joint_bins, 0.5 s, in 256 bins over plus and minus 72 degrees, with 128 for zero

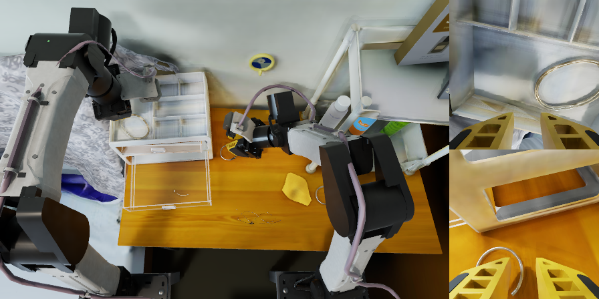R joints 12 116 59 -7 -45 -54, 372 -26 26, 15 76 -63, 98 -21 -1, 21. L joints -2 107 103 -75 -1 74, 395 222 195, 21 2 -98, -95 -25 -21, 21. Camera 65 -4 776, 35 0 -94, -1 -100 0

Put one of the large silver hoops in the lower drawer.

129 129 128 127 132 139 59 127 135 129 125 128 135 56
